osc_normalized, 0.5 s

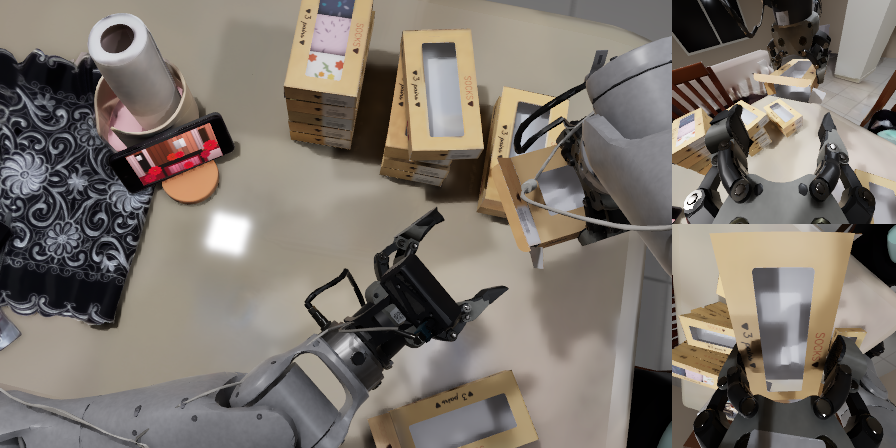R 485 -209 248, 16 -15 -98, -86 -51 -6, 109. L 382 -91 268, 81 -58 -2, -57 -80 -16, 91. Camera 227 14 884, 24 5 -97, 22 -98 0

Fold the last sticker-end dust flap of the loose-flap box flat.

[0.073, -0.051, 0.018, 0.022, -0.024, -0.103, -0.74, 0.055, -0.121, -0.016, 0.003, -0.015, 0.046, -0.23]
